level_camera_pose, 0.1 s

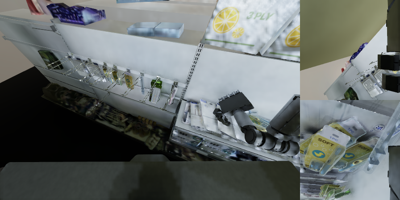R 522 567 331, 62 72 -32, -70 31 -65, 121, tips -104 -14 161, -179 -144 143, -158 -168 145, -51 -80 42, -35 -101 42. L -400 586 7, -64 -44 63, 77 -26 59, 57, tips -107 50 146, -128 110 145, -103 127 148, -47 84 40, -28 103 41. Base. Camera 687, 0 77 63, 100 0 0
R630642333562572468430531435121t500500500i500500500m500500500r500500500l500500500 L400646252436456563577474559057t500500500i500500500m500500500r500500500l500500500 B500500500

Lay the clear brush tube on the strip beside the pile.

R632642334565571473436532430110t500496499i506505503m506505503r500500499 L400646252437456563577474559056
